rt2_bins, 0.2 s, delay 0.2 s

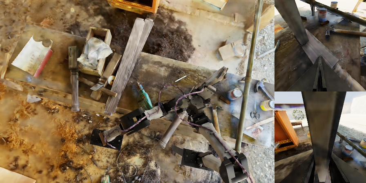R 411 -208 264, 90 -39 -17, -40 -92 -2, 27. L 328 -165 71, 37 -78 -51, -90 -44 2, 0. Camera 97 123 1138, 22 5 -97, 21 -98 0

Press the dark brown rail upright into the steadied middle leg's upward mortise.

0 129 130 127 125 129 128 255 128 128 128 128 129 128 255
